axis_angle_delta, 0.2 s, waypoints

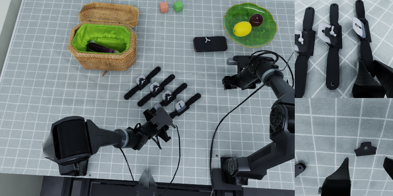R 330 -322 37, 2 -1 -100, 6 -100 1, 68. L 174 -37 16, 44 -52 -73, -76 -65 0, 24. Camera -4 32 878, 30 1 -95, 5 -100 0

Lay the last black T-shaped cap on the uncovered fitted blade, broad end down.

right position: 0.3 -0.3 0.1; rotation: 0.16 0.55 -0.82 1.0; gripper: 7.0
left position: 0.0 0.0 0.0; rotation: -0.41 -0.90 -0.16 0.1; gripper: 0.1
